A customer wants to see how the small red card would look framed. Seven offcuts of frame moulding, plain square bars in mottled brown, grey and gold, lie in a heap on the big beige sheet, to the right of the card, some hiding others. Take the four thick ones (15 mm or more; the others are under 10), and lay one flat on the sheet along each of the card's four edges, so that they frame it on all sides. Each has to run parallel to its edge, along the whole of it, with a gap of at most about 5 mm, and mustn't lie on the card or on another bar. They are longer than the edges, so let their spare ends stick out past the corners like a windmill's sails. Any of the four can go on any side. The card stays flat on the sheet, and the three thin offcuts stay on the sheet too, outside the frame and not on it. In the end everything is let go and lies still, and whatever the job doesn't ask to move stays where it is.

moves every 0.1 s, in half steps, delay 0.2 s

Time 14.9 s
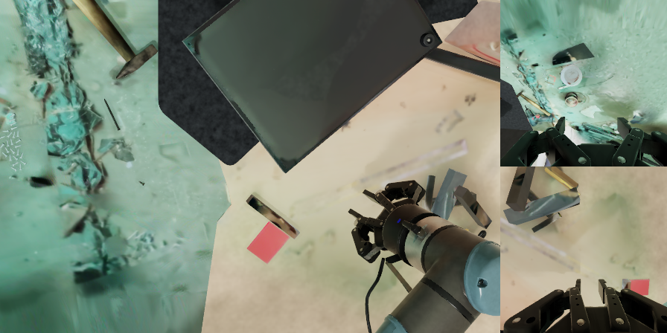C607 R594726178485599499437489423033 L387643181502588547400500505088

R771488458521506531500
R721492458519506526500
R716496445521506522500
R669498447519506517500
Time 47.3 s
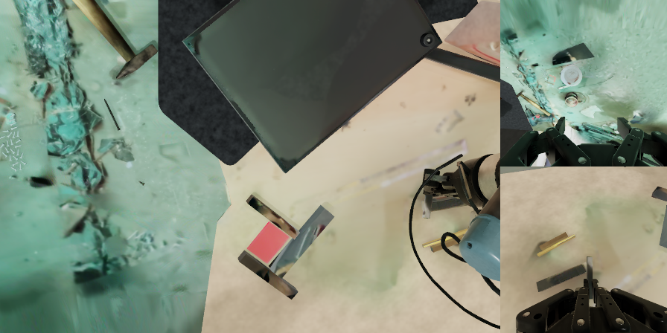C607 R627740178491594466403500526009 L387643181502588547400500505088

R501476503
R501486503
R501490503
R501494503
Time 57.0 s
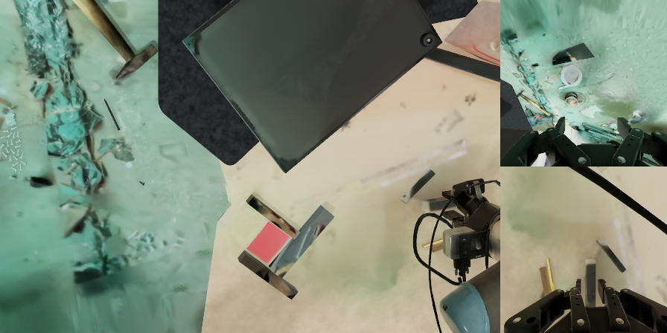C607 R637742171501600500487500599032 L387643181502588547400500505088

R501498503500500500479
R502498501500500500483
R500500500500500500483
R500500500500500500483
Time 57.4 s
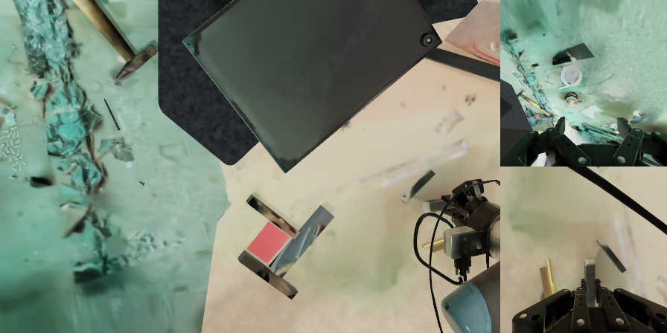C607 R637742171500600499487500599017 L387643181502588547400500505088

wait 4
R500494500
R500486500
R500464500
R500440500
R486432498
R469430495
R469446495
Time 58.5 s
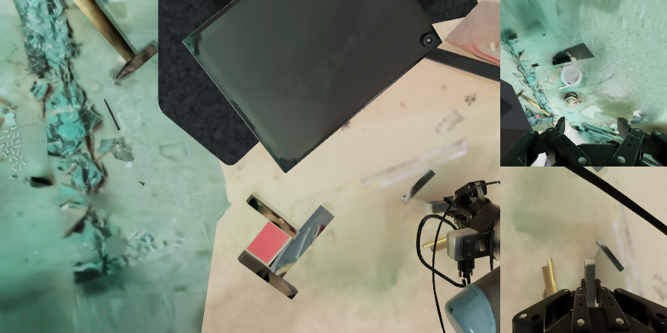C607 R637739171500600499487501599017 L387643181502588547400500505088

R476462496
R484480497
R490490498
R496494500
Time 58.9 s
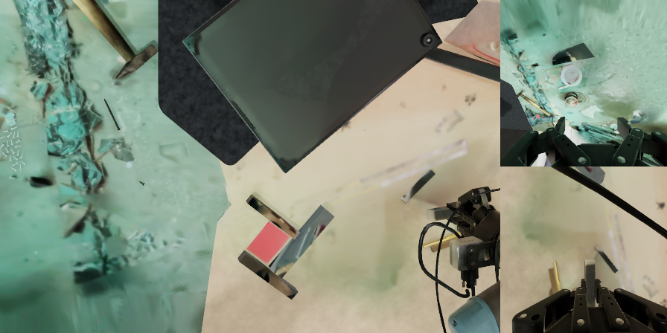C607 R634732171500600499487501599017 L387643181502588547400500505088

R496496500
R498498499
hold
hold
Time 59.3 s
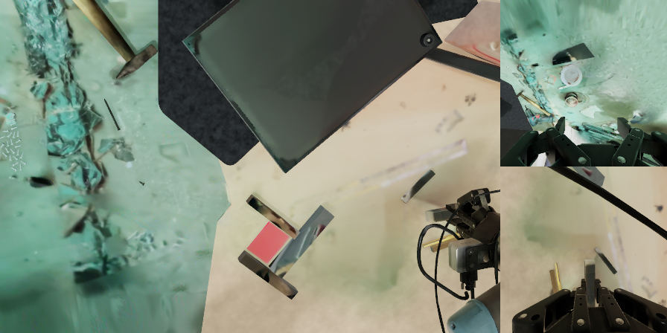C607 R633731171500600499487501599017 L387643181502588547400500505088

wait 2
R477498508502494501490
R412496523502478501490
R320492538503454499490
R223492537504430500490
R257494528503438499490
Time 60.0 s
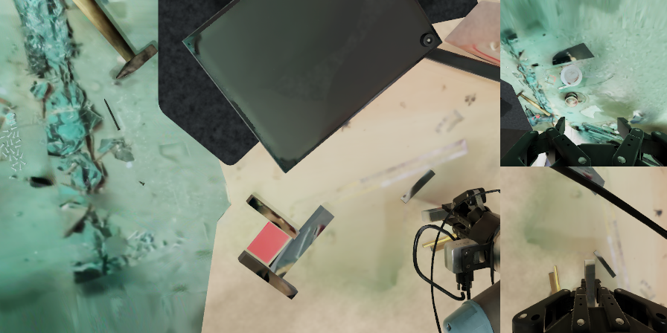C607 R629731172500600500484500599017 L387643181502588547400500505088

R206498506504424502490
R280502494502444501490
R241508469502432501490
R227516441502426501490
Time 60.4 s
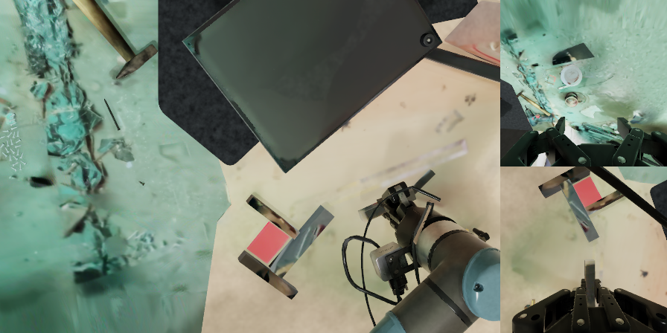C607 R598730176500600501458499591017 L387643181502588547400500505088

R280514444502438501490
R292518432502440501490
R342516438502452501490
R390512452502466501490
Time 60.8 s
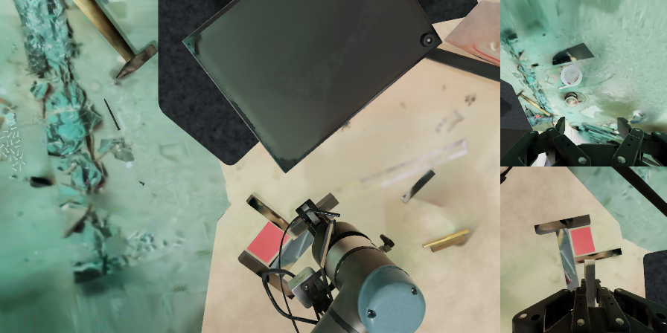C607 R568731171499600502435498576017 L387643181502588547400500505088

R433508469502478501490
R464504482502488501490
R482502492
R493502497
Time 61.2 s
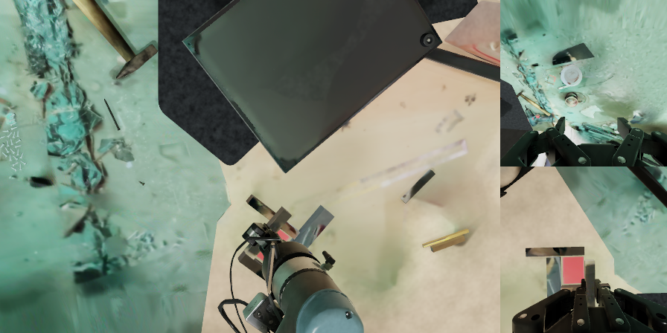C607 R553732165498600502424497565017 L387643181502588547400500505088

hold
hold
hold
hold
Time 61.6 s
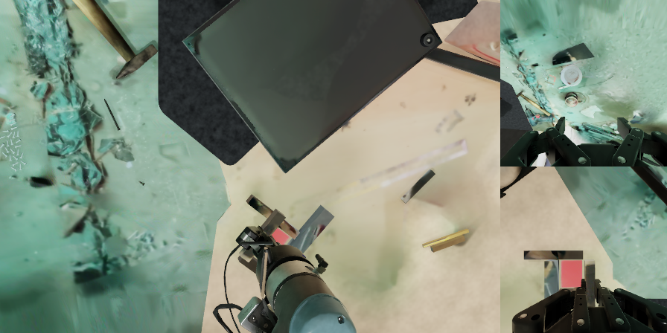C607 R551733164498600502422497563017 L387643181502588547400500505088

R494502493
R488502486
R481504479
R478506475
R477510473
R477514473
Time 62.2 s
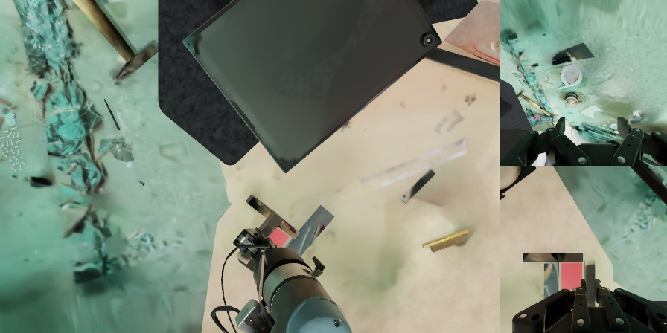C607 R550733163498600503422497563017 L387643181502588547400500505088

R483520479
R488526486
R494532493
R499536497
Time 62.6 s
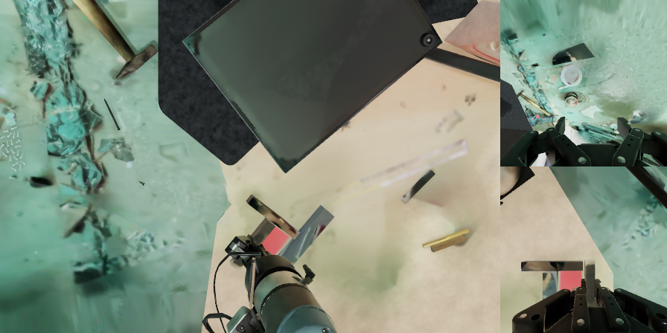C607 R547735160498600503422497563017 L387643181502588547400500505088

R501534498
R503532499
R503524499
R503520499
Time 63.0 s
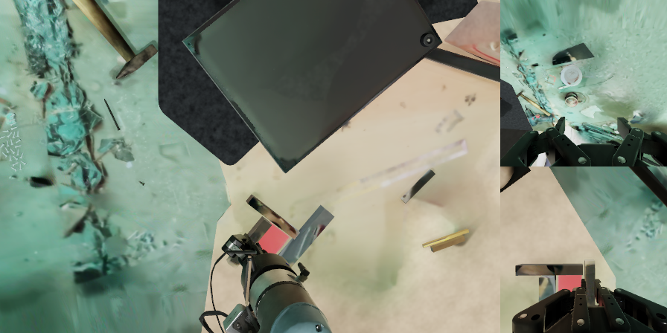C607 R547738159498600503422497563017 L387643181502588547400500505088

R502514501
R500510500
R500506500498502499514
R500504500498502499509
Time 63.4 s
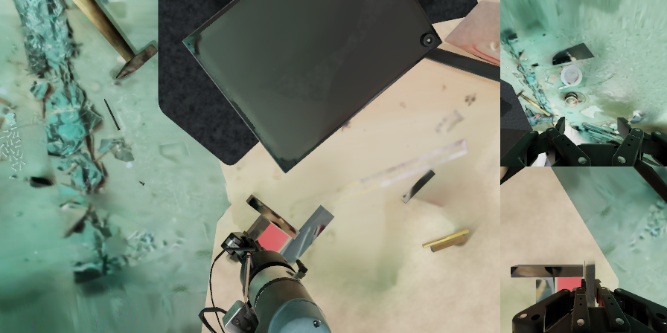C607 R547741159498600503422497563017 L387643181502588547400500505088

R500502500498502499509
R502500501500500500509
R502500501500500500507
hold
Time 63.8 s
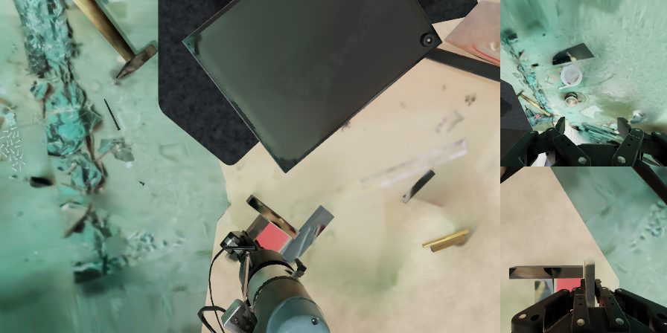C607 R547742159498600502423497563023 L387643181502588547400500505088

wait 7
R500490500
R500482500
R501464498500500500515
R501452498500500500515
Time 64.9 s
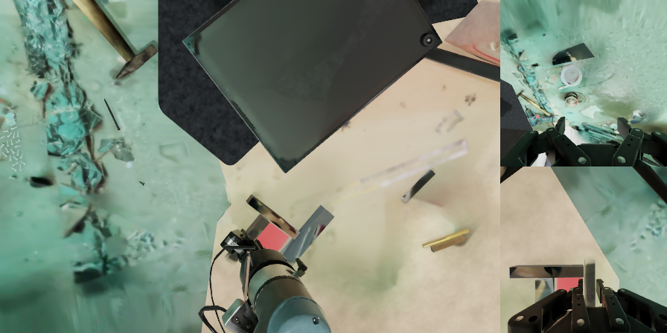C607 R547741159498600502423497563026 L387643181502588547400500505088

R501428498500500500540
R501410498500500500540
R500394500500500500540
R500386500500500500540
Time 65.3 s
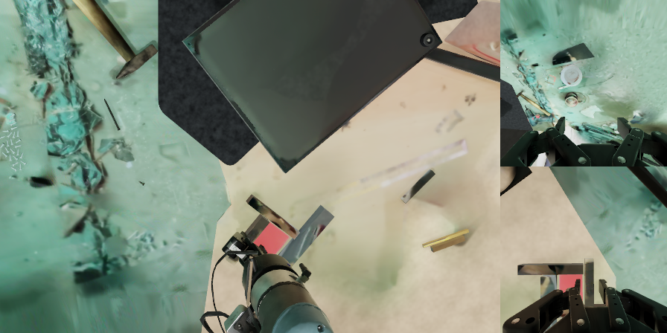C607 R547736159498600502423497563038 L387643181502588547400500505088

R500410500500500500535
R499438497500500500521
R499464497500500500515
R499482497500500500508
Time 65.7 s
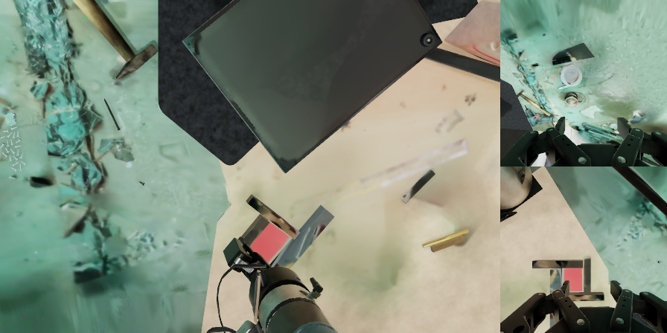C607 R547724159498600502423497563075 L387643181502588547400500505088

R500492500
R500496500
hold
hold
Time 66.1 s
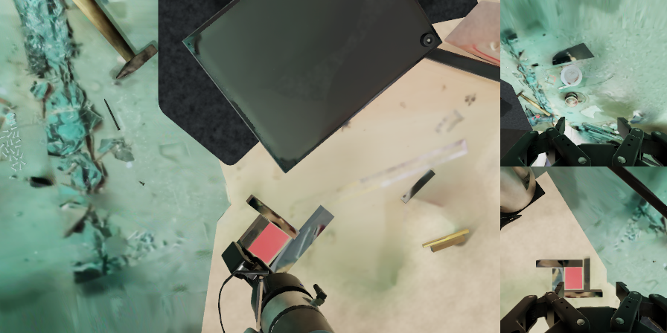C607 R547720159498600502422497563087 L387643181502588547400500505088

hold
hold
hold
hold
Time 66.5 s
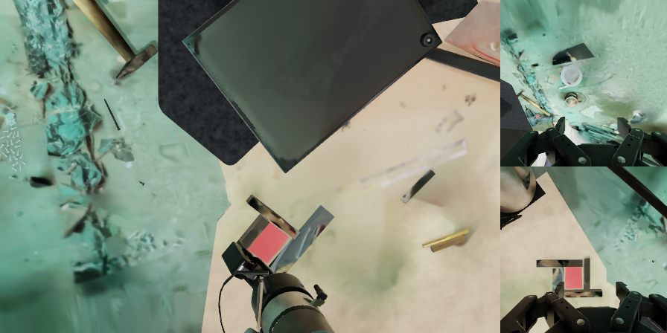C607 R547720159498600502422497563087 L387643181502588547400500505088

hold
hold
hold
hold
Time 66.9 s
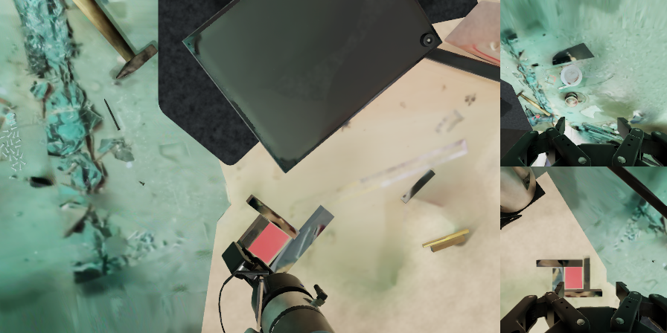C607 R547720159498600502422497563087 L387643181502588547400500505088

hold
hold
hold
hold
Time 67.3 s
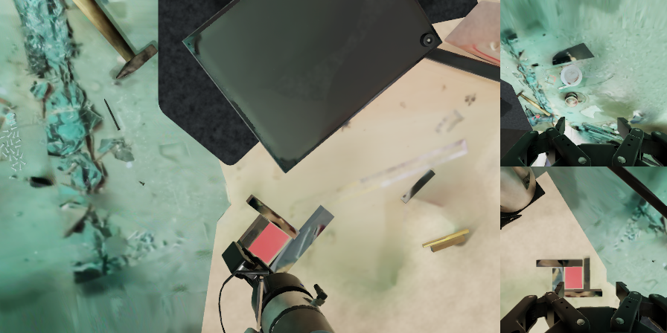C607 R547720159498600502422497563087 L387643181502588547400500505088

done
